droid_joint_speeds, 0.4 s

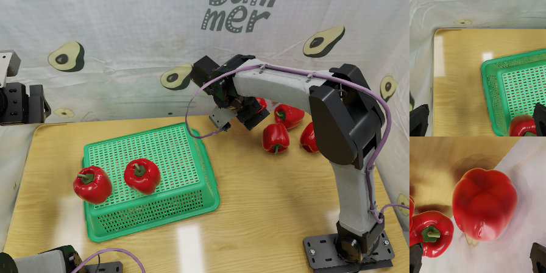R joints 38 120 92 -58 38 -79, 390 -144 101, 42 -46 -78, 86 48 18, 89. L joints 11 75 90 -79 7 12, 276 345 299, 44 -4 -89, -4 -100 2, 89. Camera -103 38 773, 51 -6 -86, -12 -99 0

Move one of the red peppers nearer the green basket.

[0.00, 0.01, 0.01, -0.01, 0.00, 0.02, 0.00, 0.00, 0.00, 0.00, 0.00, 0.00, 0.00, 0.00]
